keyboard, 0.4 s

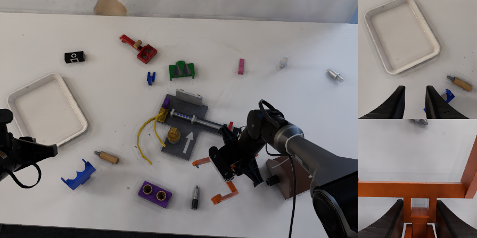R 119 826 250, -21 97 -13, -48 1 88, 30. L -330 630 241, -8 82 57, 99 3 10, 21. Camera 873, -2 90 43, 100 2 0

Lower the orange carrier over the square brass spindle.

R> f1 x30 L> a1 s1 x1
